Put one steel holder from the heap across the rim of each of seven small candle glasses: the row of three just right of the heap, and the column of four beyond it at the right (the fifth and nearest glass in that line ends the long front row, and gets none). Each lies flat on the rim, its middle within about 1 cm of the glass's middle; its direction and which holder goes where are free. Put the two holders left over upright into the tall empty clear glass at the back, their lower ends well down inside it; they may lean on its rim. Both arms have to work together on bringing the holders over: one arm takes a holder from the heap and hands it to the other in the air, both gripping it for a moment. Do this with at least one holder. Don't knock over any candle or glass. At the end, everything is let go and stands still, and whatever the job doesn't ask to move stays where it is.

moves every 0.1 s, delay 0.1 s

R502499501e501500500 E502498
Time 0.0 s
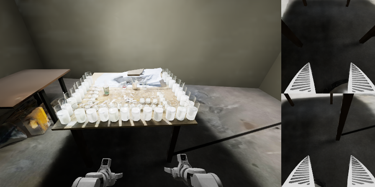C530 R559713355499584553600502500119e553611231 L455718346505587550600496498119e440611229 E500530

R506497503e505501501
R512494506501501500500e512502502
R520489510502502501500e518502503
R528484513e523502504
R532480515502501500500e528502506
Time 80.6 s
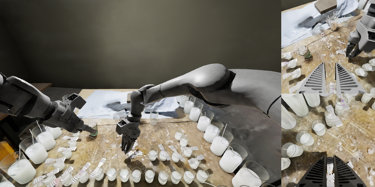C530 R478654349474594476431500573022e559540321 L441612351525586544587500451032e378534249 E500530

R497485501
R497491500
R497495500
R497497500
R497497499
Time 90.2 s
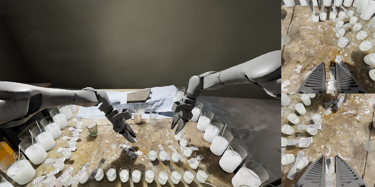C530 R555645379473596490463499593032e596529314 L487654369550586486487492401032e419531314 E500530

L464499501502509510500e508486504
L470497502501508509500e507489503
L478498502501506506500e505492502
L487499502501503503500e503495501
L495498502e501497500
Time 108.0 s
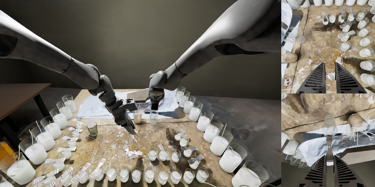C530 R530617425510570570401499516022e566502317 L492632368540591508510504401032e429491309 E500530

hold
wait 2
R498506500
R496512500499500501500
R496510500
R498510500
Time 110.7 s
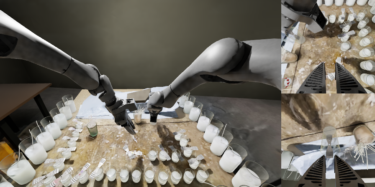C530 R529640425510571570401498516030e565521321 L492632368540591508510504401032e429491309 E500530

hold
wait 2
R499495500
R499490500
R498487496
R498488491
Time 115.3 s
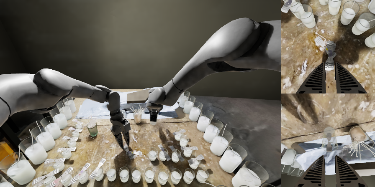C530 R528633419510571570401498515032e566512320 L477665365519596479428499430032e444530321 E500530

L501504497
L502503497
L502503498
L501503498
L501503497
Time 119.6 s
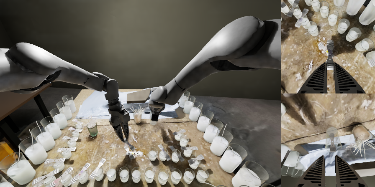C530 R534633418513573567403496523032e570511319 L478647364520596479428499431021e440514319 E500530

R575501482493528514500e544491490
R579503471492533517500e551492485
R575506460491536521500e556494479
R562507452490537524500e558496473
R546506447490538527500e558500467
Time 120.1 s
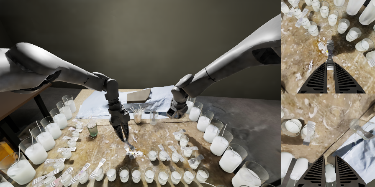C530 R571636400518589541441476577032e596508310 L478647364520596479428499431021e440514319 E500530

R527505444490538530500e557504461
R508502447490536531500e552509458
R493497453491533532500e546514456
R480491460492530531500e540517456
R473486469493526530500e532519459
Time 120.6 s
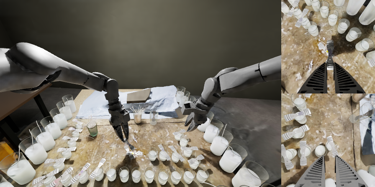C530 R572636375487597522505479598032e618511294 L478647364520596479428499431021e440514319 E500530

R471482478494522527500e525519464
R473481485495518522500e518517470
R479484490496513517500e512514477
R488489495498507510500e507508486
R496496498500502504500e503503494
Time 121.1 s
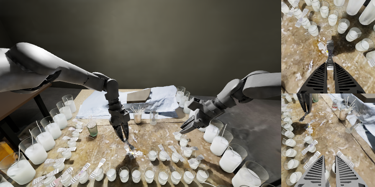C530 R559627367457587522541498591032e629519279 L478647364520596479428499431021e440514319 E500530

R499500498
R500501498
R500502498
R500502497
R500502497
R500501498
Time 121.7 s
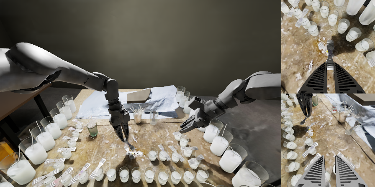C530 R558626367455586523542498591032e629520277 L478647364520596479428499431021e440514319 E500530

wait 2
L505498503500498500500e502500500
L518493511501491499500e505495500
L532486518502484498500e508488499
L537482520501480499500e511484498
L533482516500480501500e512484497
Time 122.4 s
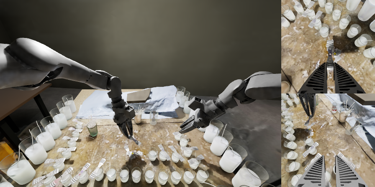C530 R558626367455586522542498591032e629520277 L489642370526595484444501417021e442511319 E500530

L523487510500483502500e510485497
L513492504500489502500e506489498
L505496501500496501500e502495499
L502499500
hold
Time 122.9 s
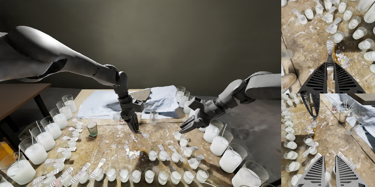C530 R558626366455586522542498591032e629520277 L495638373526596489459500409021e445506318 E500530

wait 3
R494502500e499502502
R477507501502499503500e498507506
R455512500503498506500e497515509
R438515497504498509500e496523512
R430518490504499510500e496528511
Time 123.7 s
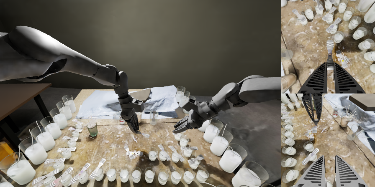C530 R546628368450583526541497591032e629523279 L495638373526596489459500409021e445506318 E500530

R431516486503500511500e496529509
R438512485502500511500e496528507
R452508486501501509500e497524504
R470506489500501506500e498516502
R487504494499501503500e499508500
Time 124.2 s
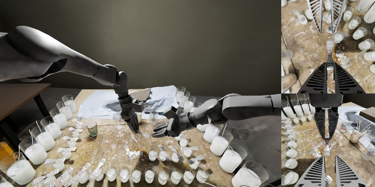C530 R517632364438572531542498591032e627535283 L495638373526596489459500409021e445506318 E500530

R496501499
R498499501
R499499501
R499499501
R499499501
R499499501
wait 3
R497501502
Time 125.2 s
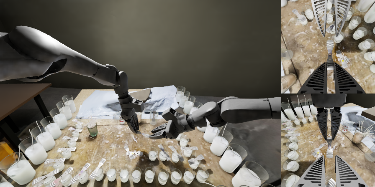C530 R515632363436571531543499590032e627537283 L495638373526596489459500409021e445506318 E500530

R496503503499500500500
R496504503
R496503502499499500500
R495503502498500500500
R496503502
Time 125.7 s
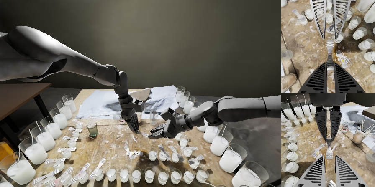C530 R513633364436571530543501590032e625537286 L495638373526596489459500409021e445506318 E500530

R498504501
R499504501
R498503501
R498503501
R498502502
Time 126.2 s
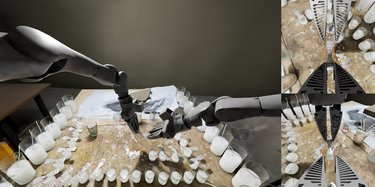C530 R512635364437572529543502590032e624537288 L495638373526596489459500409021e445506318 E500530

R498502502
R498501502
R498502501
R498502502
R498502502
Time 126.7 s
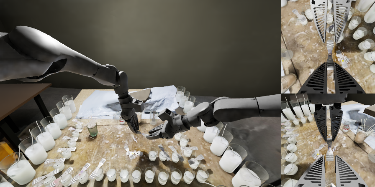C530 R511636365437572529543502590032e624538288 L495638373526596489459500409021e445506318 E500530

R498502502
R498501501
R498501501
R498501501
R499501501501499500495
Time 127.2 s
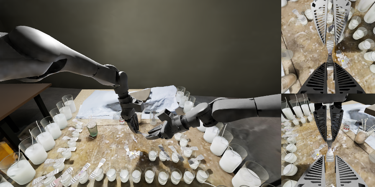C530 R510637365437572529543502590032e623538289 L495638373526596489459500409021e445506318 E500530

R500500501501499500495
R500500501500500500495
R500501501500500500495
R500501501500500500495
R500500500500500500495
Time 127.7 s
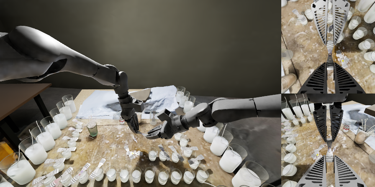C530 R510637365436571529543501590023e623538289 L495638373526596489459500409021e445506318 E500530

R500500500500500500495
R500500500500500500495
R500500500500500500495
R500500500500500500509
hold
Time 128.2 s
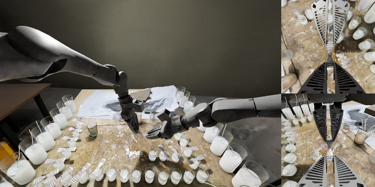C530 R510637365436571529543501590022e623538290 L495638373526596489459500409021e445506318 E500530

hold
hold
L500500500500500500514
L500500500500500500512
L500500500500500500507
hold
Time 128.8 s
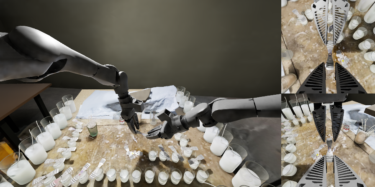C530 R510637365436571529543501590022e623538290 L495638373526596489459500409032e445506318 E500530

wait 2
L498494500
L497489501
L496485503
L496484503
L497488502
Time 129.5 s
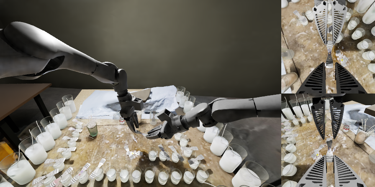C530 R510637365436571529543501590022e623538290 L494634373526596488459500409032e445504317 E500530

L499494501
L500497500
hold
hold
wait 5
R499500500501499500500e499500501
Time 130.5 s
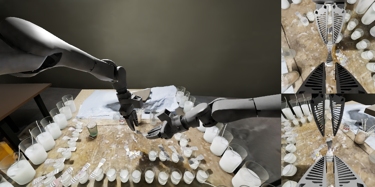C530 R510637365436571529543501590022e623538290 L493632374526596489459500409032e444502317 E500530

R498500500503496498500e498498504
R497502500505492495500e495494508
R495501501507488492500e492491513
R495501502510484490500e490488516
R497503503512481487500e487485518
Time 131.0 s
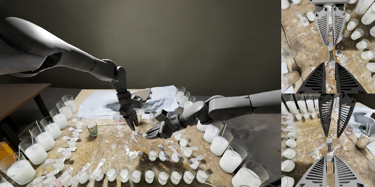C530 R508638365438574527530490595022e620536293 L493632374526596489459500409032e444502317 E500530

R498502506514479486500e485481520
R501501509515477483500e482478521
R503498514517475481500e480475521
R509498519518475479500e478473520
R513495524519474478500e476470519
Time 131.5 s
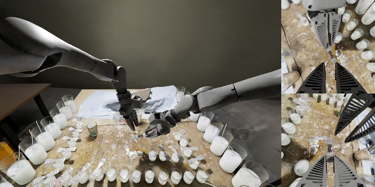C530 R510640368451583526484462591022e612526303 L493632374526596489459500409032e444502317 E500530

R517490531520474476500e475468517
R517484536520474475500e473467515
R519479541521475474500e472467512
R520472545521476474500e472467509
R519466547521478474500e472467506
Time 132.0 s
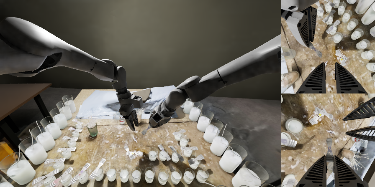C530 R520635385475588540429455554022e599511310 L493632374526596489459500409032e444502317 E500530

R517461548520480475500e473469503
R514457546519481476500e474471501
R511455543518483478500e476473499
R507456537516485480500e478476498
R504459532514488483500e481480498
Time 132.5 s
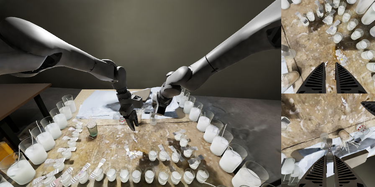C530 R529614410493576565402483509022e586496311 L493632374526596489459500409032e444502317 E500530

R502465526511491486500e484485497
R502474519508493490500e488489498
R502484511505496494500e493493498
R501493505502498497500e497497499
R501497503
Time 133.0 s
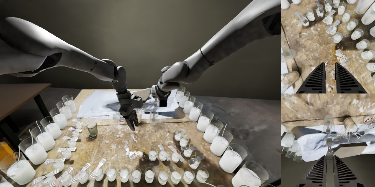C530 R529603418497568573400498498022e581490310 L493632374526596489459500409032e444502317 E500530

R502498502
R501499501
hold
R501499501
R502499501
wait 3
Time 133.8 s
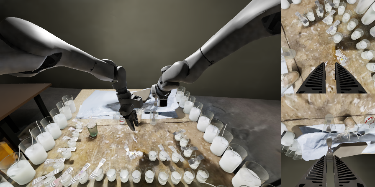C530 R529602418497568573400498497022e580491311 L493632374526596489459500409032e444502317 E500530

R501516501e496509506
R500545501e489525515
R498554498e487531517
R496534495e492519510
R497511498
R498502500
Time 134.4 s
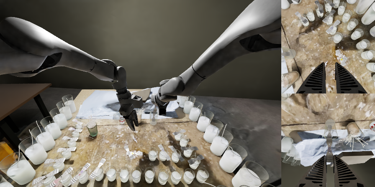C530 R530617418497568573400499497022e577498315 L493632374526596489459500409032e444502317 E500530

R498501500
R498502499
R498502499
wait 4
R498506500501500500500
R495511501
R497510500
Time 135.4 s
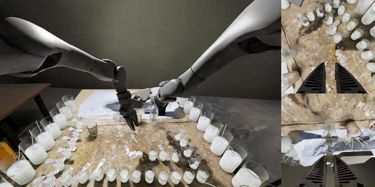C530 R528619418497567574400498497022e576500315 L493632374526596489459500409032e444502317 E500530

R499510501
R500512501
R501514500
R502515501
R502515501e503516504
